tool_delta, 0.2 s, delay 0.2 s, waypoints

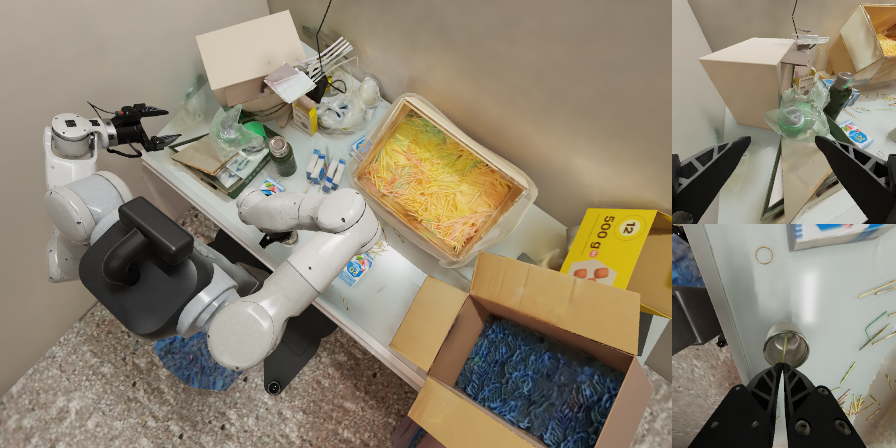R -156 1155 182, 16 97 -15, 70 -1 72, 3. L -499 999 502, 70 58 41, 51 0 -86, 82. Camera 1231, 0 98 20, 100 0 0

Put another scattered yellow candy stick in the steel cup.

R495501487500500500508
